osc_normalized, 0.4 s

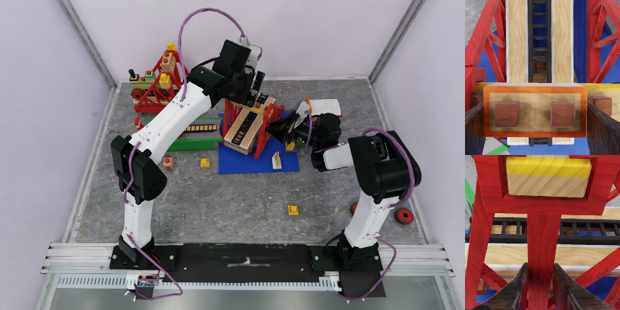R 402 -93 131, 46 89 0, 89 -46 0, 16. L 446 -8 240, 66 -36 -66, -47 -88 0, 63. Camera -110 4 850, 49 3 -87, 1 -100 -3

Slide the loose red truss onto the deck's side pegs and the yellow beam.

[0.009, 0.021, 0.004, 0.000, 0.000, 0.000, 0.99, -0.002, -0.002, 0.000, -0.004, 0.001, 0.000, -0.16]
